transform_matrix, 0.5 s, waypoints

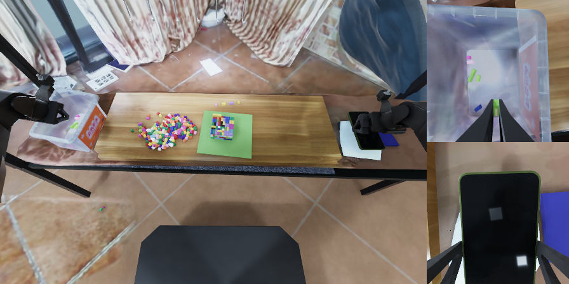R 609 -535 31, 30 0 -95, 0 -100 0, 86. L 604 528 101, 43 -3 -90, -16 -99 -4, 6. Base. Camera 217 25 612, 50 0 -87, 1 -100 0
right matrix: 0.954 -0.004 0.300 0.609 -0.005 -1.000 0.002 -0.535 0.300 -0.003 -0.954 0.031; gripper: 0.086
left matrix: 0.887 -0.158 0.435 0.604 -0.159 -0.987 -0.034 0.528 0.434 -0.039 -0.900 0.101; gripper: 0.006
base: 0.000 0.000 0.000

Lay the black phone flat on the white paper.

right matrix: 0.959 -0.012 0.282 0.605 -0.014 -1.000 0.004 -0.536 0.282 -0.008 -0.959 0.012; gripper: 0.100
left matrix: 0.925 -0.132 0.357 0.599 -0.132 -0.991 -0.023 0.552 0.357 -0.026 -0.934 0.024; gripper: 0.017
